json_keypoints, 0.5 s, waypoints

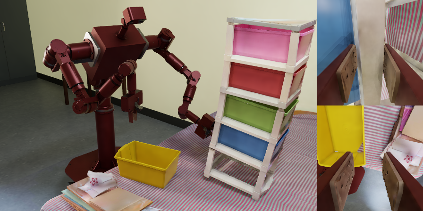R 374 -164 412, 0 0 -100, 38 -93 0, 26. L 583 312 231, 90 18 -39, -38 -8 -92, 23. Camera 1510 -999 1000, -70 63 -34, 67 75 0
{"right": {"points": [374.9, -163.8, 532.1, 365.7, -142.4, 412.1, 383.1, -184.8, 412.0]}, "left": {"points": [474.1, 290.7, 277.9, 574.5, 310.3, 211.5, 590.8, 313.6, 250.8]}}

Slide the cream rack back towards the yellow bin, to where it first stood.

{"right": {"points": [374.9, -163.8, 532.1, 365.8, -142.5, 412.2, 383.1, -184.7, 412.0]}, "left": {"points": [290.1, 405.1, 279.4, 396.3, 393.6, 223.8, 404.0, 392.9, 242.2]}}
